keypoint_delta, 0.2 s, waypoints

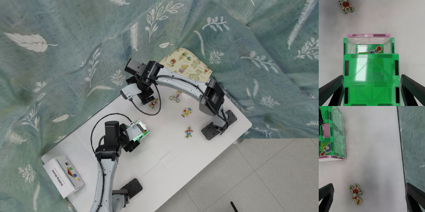R -109 935 206, -38 87 -30, -59 2 81, 98. L -128 974 23, 36 88 30, 65 -1 -76, 76. Camera 1091, 0 99 16, 100 0 0

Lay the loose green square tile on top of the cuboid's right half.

R501499499501500498496499505 L499497504498498509505498499
